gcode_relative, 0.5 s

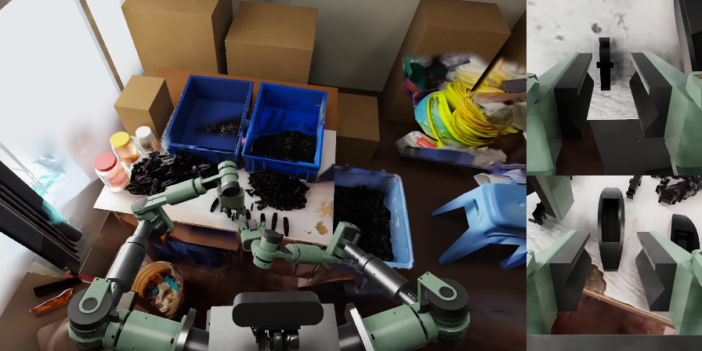R 427 56 40, 70 12 -70, 18 -98 1, 30. L 474 125 31, 0 0 -100, -18 -98 0, 23. Camera -117 36 1188, 56 -3 -83, -2 -100 1

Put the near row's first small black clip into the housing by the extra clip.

T1 G91 G1 X3.9 Y0.2 Z-6.4 A0.1 B0.1 C-0.1 S31.7
T2 G91 G1 X-0.1 Y0.6 Z-10.3 A-0.2 B0.2 C-0.5 S18.6
